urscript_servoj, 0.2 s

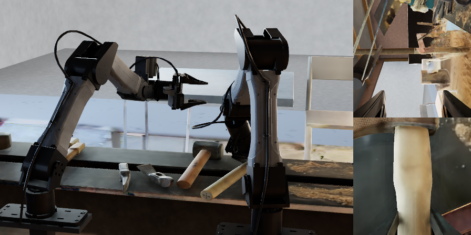R joints 16 105 53 -6 23 29, 413 -195 28, 59 -23 -78, -34 -94 2, 28. L joints -13 135 99 28 70 97, 518 -33 198, 11 -99 -4, -1 4 -100, 54. Camera -1057 -278 532, 95 19 -25, 20 -98 0
servoj([0.2848, 1.8259, 0.9325, -0.1034, 0.3942, 0.5087]) # right
rq_move(182) # right
servoj([-0.2262, 2.3481, 1.7284, 0.4879, 1.2263, 1.6881]) # left
rq_move(115) # left

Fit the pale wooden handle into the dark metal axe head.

servoj([0.2848, 1.8426, 0.8863, -0.0650, 0.4147, 0.5282]) # right
rq_move(255) # right
servoj([-0.2280, 2.3530, 1.7317, 0.4919, 1.2288, 1.6754]) # left
rq_move(112) # left
